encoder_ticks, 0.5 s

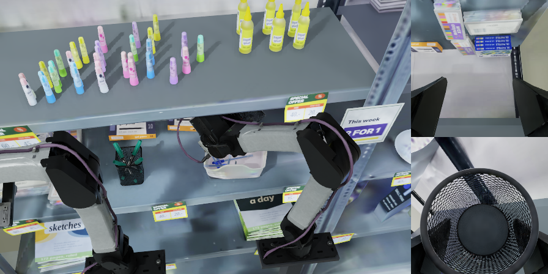R joints 45 82 48 -17 62 -95, 331 -138 211, 83 -42 -36, 55 60 58, 85. L joints 90 92 89 -87 28 -89, 112 506 232, 46 0 -89, 2 100 1, 87. Camera -493 76 997, 69 -8 -72, -11 -99 0
2556,2980,2599,1857,2757,968,85,3069,3094,3065,1059,2361,1031,87

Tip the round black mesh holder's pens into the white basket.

2555,3000,2601,1876,2779,942,44,3069,3094,3065,1059,2361,1031,87
